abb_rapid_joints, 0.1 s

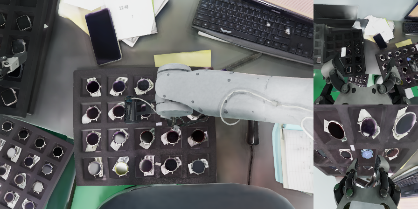R joints 9 -80 -32 -87 -6 -11 60, 363 -20 57, 0 0 -100, 100 1 0, 49. L joints 80 -52 -111 -124 37 -5 -77, 455 356 315, 77 -19 -61, -25 -97 -1, 121. Camera 205 19 991, 18 0 -98, 0 -100 0
T_ROB_R: MoveAbsJ [8.6,-79.9,-31.8,-87.0,-5.7,-11.0,59.8], vmax, fine, tool0;
T_ROB_R: g_MoveTo 49.4;
T_ROB_L: MoveAbsJ [80.4,-51.9,-111.5,-124.2,37.2,-5.2,-76.5], vmax, fine, tool0;
T_ROB_L: g_MoveTo 120.6;

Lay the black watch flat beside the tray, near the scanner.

T_ROB_R: MoveAbsJ [11.5,-76.5,-31.2,-94.1,-4.4,-5.7,61.4], vmax, fine, tool0;
T_ROB_R: g_MoveTo 54.7;
